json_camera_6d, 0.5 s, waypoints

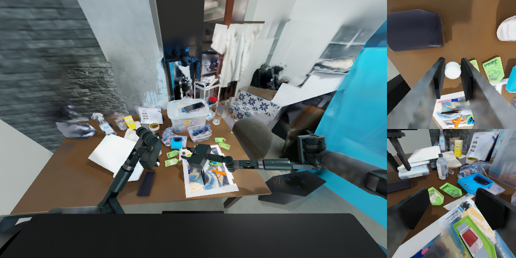R -51 159 723, -82 -2 57, 45 -62 64, 66. L -230 212 674, -1 70 71, 16 -70 70, 21. Base. Camera 721, 0 -71 -70
{"right": {"position": [-0.051, 0.159, 0.723], "rotation": [-0.339, -0.787, -0.515, 0.453, -0.617, 0.644], "gripper": 0.066}, "left": {"position": [-0.230, 0.212, 0.674], "rotation": [-0.987, -0.122, 0.105, 0.161, -0.699, 0.697], "gripper": 0.021}, "base": [0.000, 0.000, 0.000]}

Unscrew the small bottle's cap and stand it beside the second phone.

{"right": {"position": [0.021, 0.154, 0.712], "rotation": [-0.394, -0.784, -0.480, 0.460, -0.621, 0.635], "gripper": 0.066}, "left": {"position": [-0.221, 0.292, 0.689], "rotation": [-0.997, -0.065, 0.047, 0.079, -0.702, 0.708], "gripper": 0.009}, "base": [0.000, 0.000, 0.000]}
